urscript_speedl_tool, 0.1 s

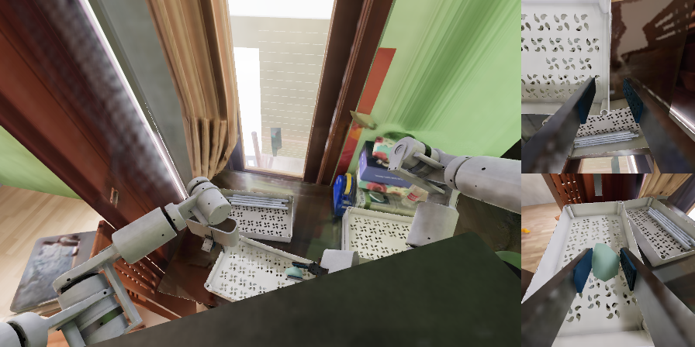R 86 729 222, -74 59 33, 41 0 91, 34. L -158 736 305, -1 100 -4, -94 1 35, 36. Base. Head -16 52. Camera 882, -2 76 65, 100 3 0

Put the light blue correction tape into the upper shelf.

speedl(in_tool([-0.052, -0.088, 0.150, 0.20, 0.07, -0.08]), a=5) # right
rq_move(174) # right
speedl(in_tool([0.000, 0.000, 0.000, 0.00, 0.00, 0.00]), a=5) # left
rq_move(158) # left
set_base([0.000, 0.000, 0.01])
set_head([0.00, 0.00])
